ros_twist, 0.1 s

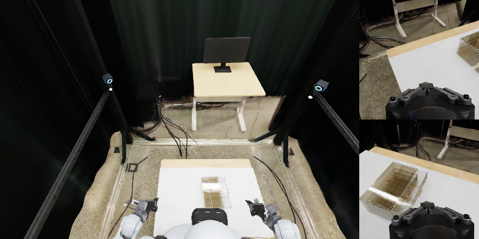R 319 -315 231, 69 29 -66, 42 -91 3, 0. L 335 237 221, 67 -31 -68, -42 -91 0, 0. Camera -63 58 1365, 69 3 -72, 2 -100 -3

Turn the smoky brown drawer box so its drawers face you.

right_twist: {linear: {x: 0.022, y: 0.019, z: -0.049}, angular: {x: -0.09, y: 0.19, z: 0.23}}
right_gripper: {position: 0.000}
left_twist: {linear: {x: 0.061, y: -0.126, z: -0.047}, angular: {x: 0.09, y: 0.19, z: -0.18}}
left_gripper: {position: 0.000}
